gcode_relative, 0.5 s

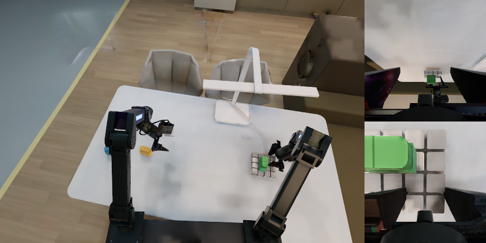R 380 -409 36, 3 35 -94, 99 -13 -2, 56. L 380 133 173, -12 -67 -73, 99 -16 -1, 83. Camera -121 33 1109, 56 4 -83, 6 -100 0

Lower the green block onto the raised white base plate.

T1 G91 G1 X-0.7 Y-0.7 Z-7.6 A0.0 B0.0 C0.0 S15.7
T2 G91 G1 X0.0 Y0.0 Z0.0 A0.0 B0.0 C0.0 S84.0
